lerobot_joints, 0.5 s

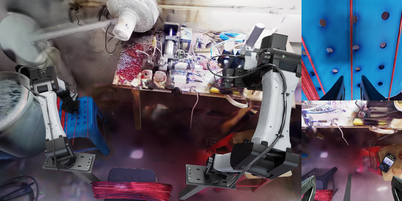R joints -12 77 98 -84 -6 -11, 276 -348 308, 46 1 -89, 1 -100 -1, 98. L joints 25 158 90 -24 0 14, 367 484 -224, -3 -1 -100, 19 -98 1, 22. Camera -192 -46 838, 55 3 -83, 10 -99 3
{"right_j1.pos": -11.9, "right_j2.pos": 77.1, "right_j3.pos": 97.5, "right_j4.pos": -83.7, "right_j5.pos": -6.1, "right_j6.pos": -10.5, "right_grip.pos": 100, "left_j1.pos": 25.2, "left_j2.pos": 158.1, "left_j3.pos": 90.4, "left_j4.pos": -23.9, "left_j5.pos": 0.1, "left_j6.pos": 14.2, "left_grip.pos": 22}

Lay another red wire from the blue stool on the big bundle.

{"right_j1.pos": -11.9, "right_j2.pos": 77.1, "right_j3.pos": 97.5, "right_j4.pos": -83.7, "right_j5.pos": -6.1, "right_j6.pos": -10.5, "right_grip.pos": 100, "left_j1.pos": 25.1, "left_j2.pos": 166.7, "left_j3.pos": 95.2, "left_j4.pos": -19.2, "left_j5.pos": 0.0, "left_j6.pos": 14.1, "left_grip.pos": 23}
